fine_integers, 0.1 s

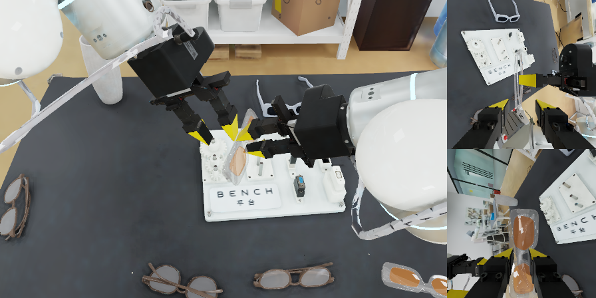R 515 -9 231, 30 80 -53, -18 -50 -85, 23. L 489 38 279, -17 -50 -85, -29 -80 53, 44. Camera 110 35 685, 65 -1 -76, -1 -100 0
51467,-905,23065,-21009,3742,-2156,2302,48915,3784,27889,25527,-4459,-1136,4363

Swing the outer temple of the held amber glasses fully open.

51561,-834,23290,-20959,3723,-2164,0,48804,3667,27849,25531,-4493,-1127,4440
